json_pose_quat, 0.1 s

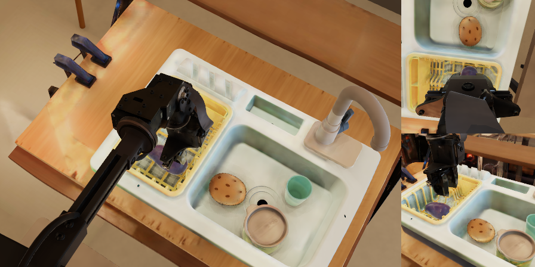R 290 -3 107, 0 -9 -100, -100 -8 1, 24. Camera 52 -165 790, 36 20 -91, 48 -87 0
{"arm": {"position": [0.290, -0.003, 0.107], "rotation": [0.034, 0.733, -0.678, 0.033], "gripper": 0.024}}

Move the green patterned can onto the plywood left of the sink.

{"arm": {"position": [0.292, -0.033, 0.109], "rotation": [0.025, 0.735, -0.677, 0.031]}}
